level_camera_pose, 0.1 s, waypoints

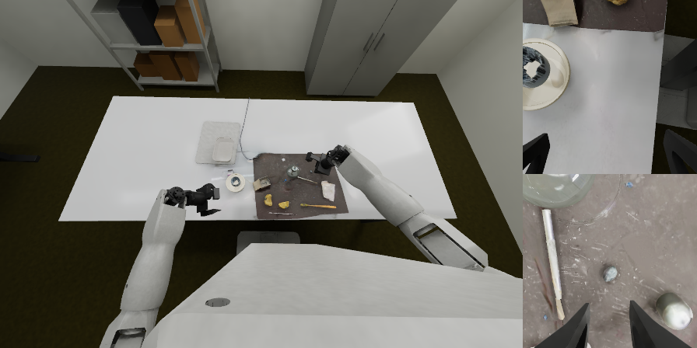R 305 836 337, -19 98 7, 36 0 93, 31. L -202 762 148, 56 82 9, 16 0 -99, 88. Base. Head 0 69. Camera 894, 0 94 35, 100 0 0
R576709334481598507536500593031 L449691287556582509516500401088 B500500500 E500500

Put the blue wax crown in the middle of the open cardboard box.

R575713335481598507537501593032 L449691287556582509515500401089
